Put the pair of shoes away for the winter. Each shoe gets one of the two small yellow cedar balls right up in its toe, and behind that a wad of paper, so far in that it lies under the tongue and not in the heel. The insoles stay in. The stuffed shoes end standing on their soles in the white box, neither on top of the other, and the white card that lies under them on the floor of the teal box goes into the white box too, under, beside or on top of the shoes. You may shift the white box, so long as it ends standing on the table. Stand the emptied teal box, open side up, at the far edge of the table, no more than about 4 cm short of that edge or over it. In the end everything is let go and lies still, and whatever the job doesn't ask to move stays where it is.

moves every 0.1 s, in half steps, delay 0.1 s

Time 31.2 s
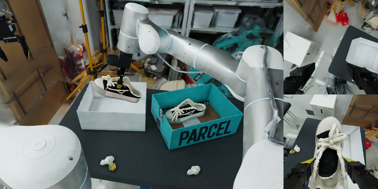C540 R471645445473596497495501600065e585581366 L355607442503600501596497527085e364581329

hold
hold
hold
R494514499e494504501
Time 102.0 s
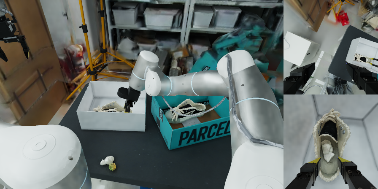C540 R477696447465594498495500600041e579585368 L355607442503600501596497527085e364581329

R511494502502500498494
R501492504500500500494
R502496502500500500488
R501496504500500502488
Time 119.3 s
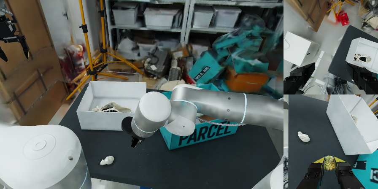C540 R497679388483590540535467588020e630596339 L355607442503600501596497527084e364581329

R594434545511484477500e551476435
R586434538510484479500e544476439
R581438535510484481500e539476442
R574446529508488482500e534476448
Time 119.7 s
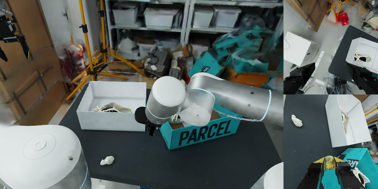C540 R513669395491590544518458589020e638592329 L355607442503600501596497527084e364581329

R562456519507492484500e525480458
R544464513506492489500e517484468
R528478506503496493500e512490479
R513492503e506496490
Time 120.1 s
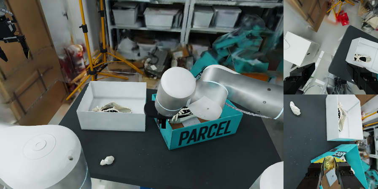C540 R524661398497588547507454588020e642589321 L355607442503600501596497527084e364581329

R504498501
hold
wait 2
R505502505e502502498
R512504518498500498500e500506502
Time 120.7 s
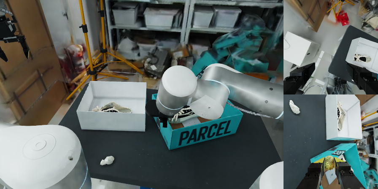C540 R524661398498588547507453588020e642589321 L355607442503600501596497527084e364581329

R523506540493500497500e497510507
R536510560489500496500e494516511
R546514578487500495500e491522516
R557518590483500496500e488526521
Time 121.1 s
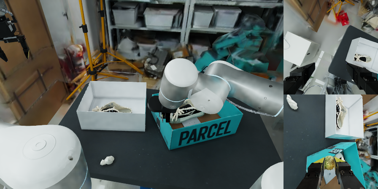C540 R529661406499591542503458591020e642591322 L355607442503600501596497527084e364581329

R567522598479500496500e487528523
R576526604477500499500e485530526
R582530603476498501500e483532526
R587534600474496504500e482534529
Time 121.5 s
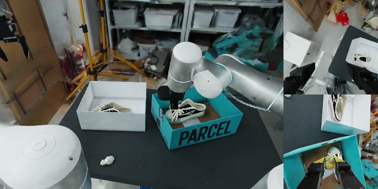C540 R540665423499596529497471596020e640597325 L355607442503600501596497527084e364581329

R593538596473496506500e478534529
R593542588472494510500e476534530
R591544580473492516500e476532530
R592546572475492518500e475530528
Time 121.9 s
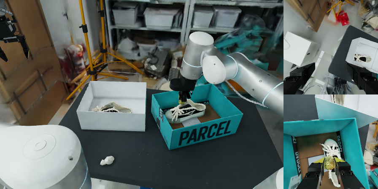C540 R556671439492599510489489599020e636603331 L355607442503600501596497527084e364581329

R589546562478492519500e475528528
R581544552480492523500e475526526
R575542545485492524500e475524524
R571542536487494523500e476520522
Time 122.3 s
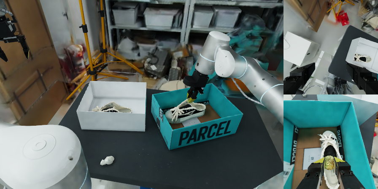C540 R571678450477597495478500598020e631609336 L355607442503600501596497527084e364581329

R563538527489494525500e478518521
R554532523493494522500e480514519
R547528518496498517500e483512516
R536522513497498515500e487510513
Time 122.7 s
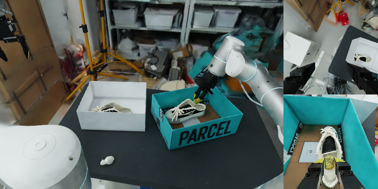C540 R583684455460591487471501596020e627612339 L355607442503600501596497527084e364581329

R526518507499498513500e488506511
R515512505497500507500e492504508
R509508502e495502505
hold
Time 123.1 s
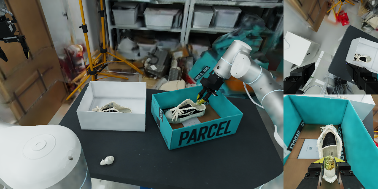C540 R586687456455588486470500595020e626613341 L355607442503600501596497527084e364581329

R497498503
hold
hold
R496512501
R496524501
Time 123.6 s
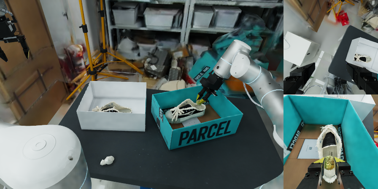C540 R586687456455588486470500595020e625614341 L355607442503600501596497527084e364581329

R498534498
R497536497
R497536497500498498500
R497536497
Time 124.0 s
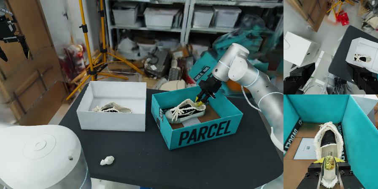C540 R585692456455588486469500595020e624616341 L355607442503600501596497527084e364581329

R496534499
R498530498
R498524498
R500520498
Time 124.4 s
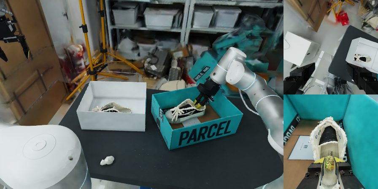C540 R584697456455588485469500595020e623618342 L355607442503600501596497527084e364581329

R500514498500498500514
R502508498500498500512
R502504500500500500507
hold
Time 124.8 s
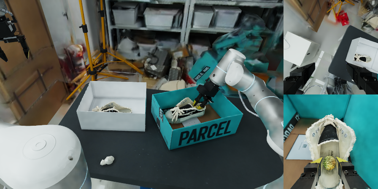C540 R584699456455588485468500595031e623619342 L355607442503600501596497527084e364581329

hold
hold
R502490500
R504476499
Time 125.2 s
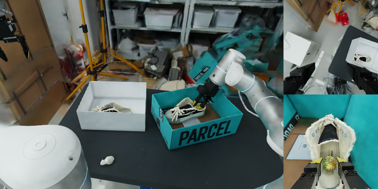C540 R584699456456588485468500595031e623619342 L355607442503600501596497527084e364581329

R502466502
R501464504
R503464503
R500472502
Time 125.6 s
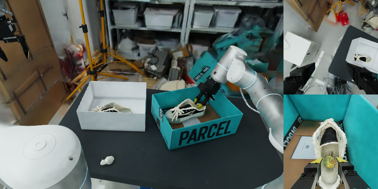C540 R585694456456588485468500595031e624616342 L355607442503600501596497527084e364581329

R494474501502500498540
R489472496502500491540
R485468495504498489540
R481468496506498490521
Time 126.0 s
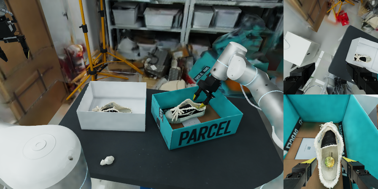C540 R584690456459590485469501595069e625614341 L355607442503600501596497527084e364581329

R483470496506498490509
R486470493506498490500
R485468495504498491500
R487476497503498493500
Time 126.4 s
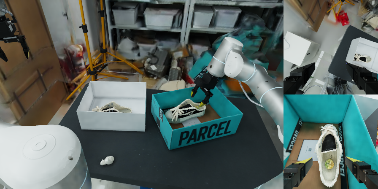C540 R581685455466593488469501595084e628611339 L355607442503600501596497527084e364581329

R494488499
R498496500
hold
hold
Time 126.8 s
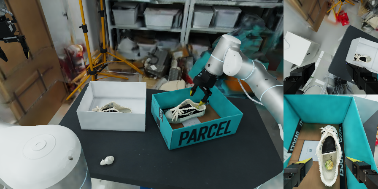C540 R580682455468594489468500595084e628610339 L355607442503600501596497527084e364581329

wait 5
R489500494502500498500
R477500491
R469502488501500496500
R471506488501500496500
R470506486503498495500
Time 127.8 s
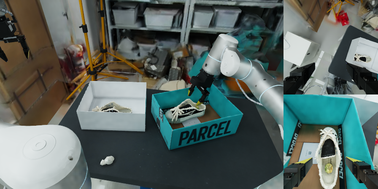C540 R576682454470595490469500595084e629610339 L355607442503600501596497527084e364581329

R472506486501498496500
R472506486501498496500
R477506489501500496500
R475510489501500494500
